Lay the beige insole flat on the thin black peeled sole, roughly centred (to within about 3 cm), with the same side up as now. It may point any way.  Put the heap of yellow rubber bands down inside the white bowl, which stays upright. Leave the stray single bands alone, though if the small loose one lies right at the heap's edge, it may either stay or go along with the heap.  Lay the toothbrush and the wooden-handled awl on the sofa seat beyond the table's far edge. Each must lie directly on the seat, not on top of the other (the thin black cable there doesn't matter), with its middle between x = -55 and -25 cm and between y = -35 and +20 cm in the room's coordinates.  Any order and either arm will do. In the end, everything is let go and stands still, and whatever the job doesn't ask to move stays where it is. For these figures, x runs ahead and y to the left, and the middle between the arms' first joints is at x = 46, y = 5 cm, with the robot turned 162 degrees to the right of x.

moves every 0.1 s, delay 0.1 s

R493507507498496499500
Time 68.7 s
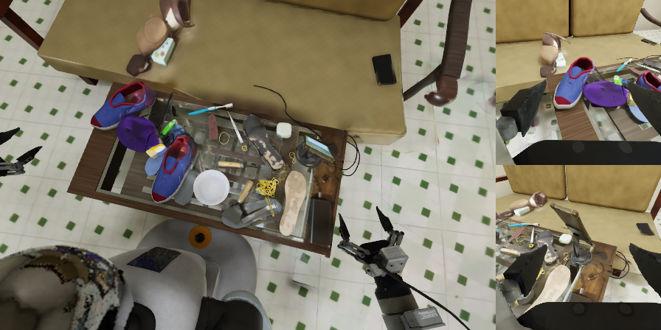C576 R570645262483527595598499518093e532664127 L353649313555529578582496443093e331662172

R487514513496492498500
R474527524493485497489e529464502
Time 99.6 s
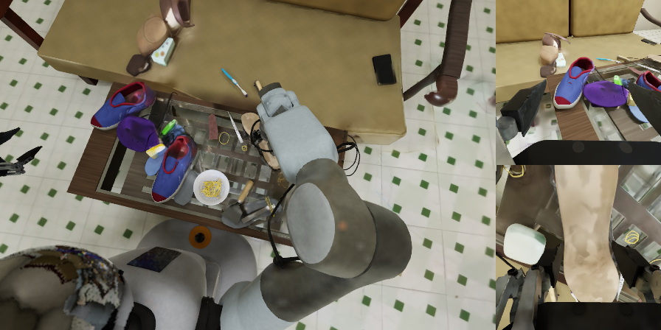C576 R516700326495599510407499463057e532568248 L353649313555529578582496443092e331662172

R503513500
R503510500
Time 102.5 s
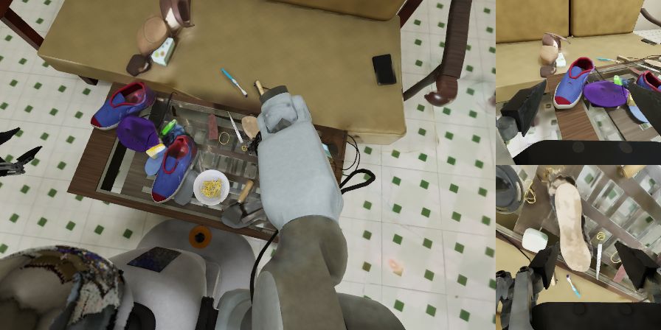C576 R515675311494599514407500463067e520551224 L353649313555529578582496443092e331662172

hold
hold
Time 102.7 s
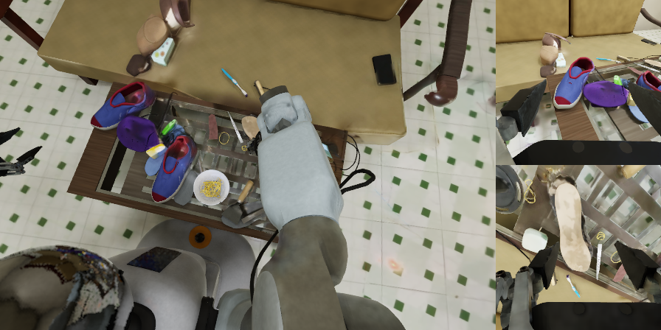C576 R515675311494599514407500463067e520551224 L353649313555529578582496443092e331662172

hold
hold
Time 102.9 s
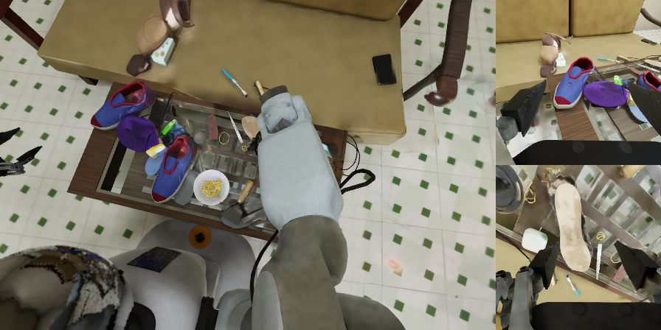C576 R515675311494599514407500463067e520551224 L353649313555529578582496443092e331662172

hold
hold
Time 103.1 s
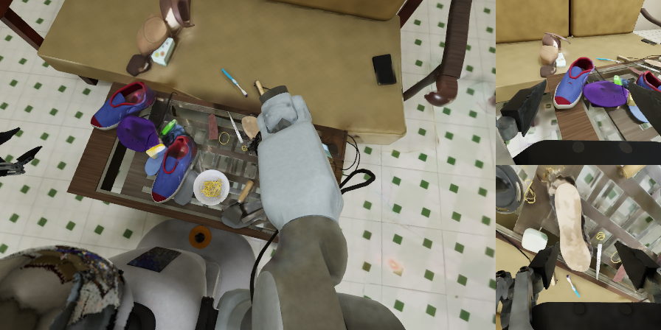C576 R515675311494599514407500463067e520551224 L353649313555529578582496443092e331662172

hold
hold
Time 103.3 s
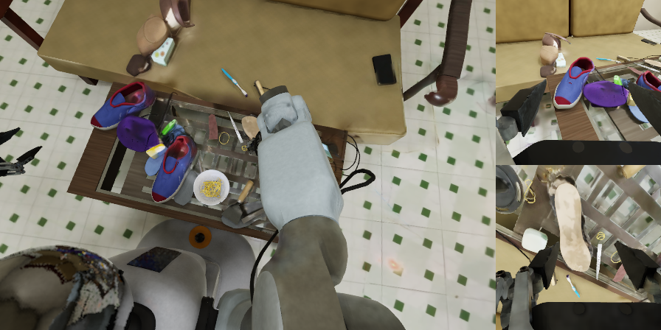C576 R515675311494599514407500463067e520551224 L353649313555529578582496443092e331662172

hold
hold
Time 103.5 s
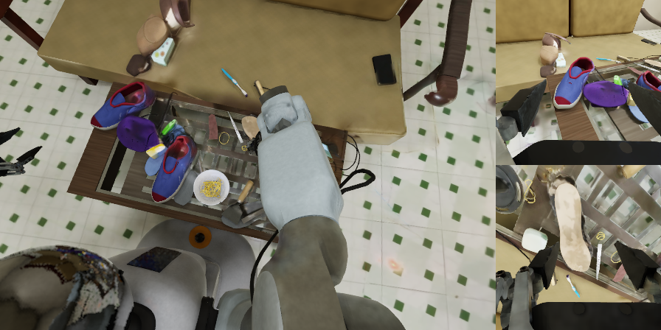C576 R515675311494599514407500463067e520551224 L353649313555529578582496443092e331662172

done
